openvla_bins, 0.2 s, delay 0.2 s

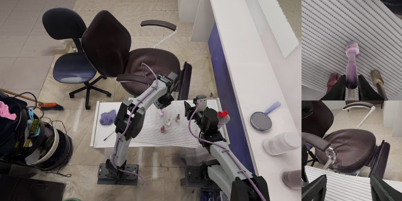R 208 9 869, -26 -67 69, 96 -16 21, 52. L 67 36 956, 2 48 87, 86 -45 23, 15. Camera 974, -2 -48 -88

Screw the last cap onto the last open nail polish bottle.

128 128 128 128 128 128 149 128 129 131 128 128 128 0
